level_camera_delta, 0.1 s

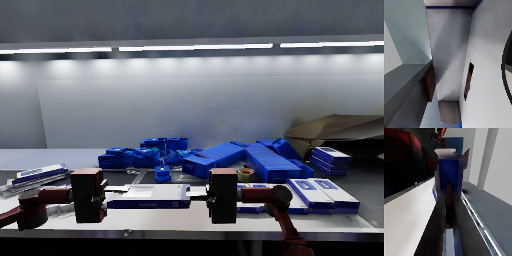R -18 304 510, -100 0 -1, 0 -100 0, 0. L -211 302 519, 100 0 2, 0 100 0, 28. Base. Camera 463, 0 18 98, 100 1 0

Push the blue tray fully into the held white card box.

R497500500 L500500500500500500496
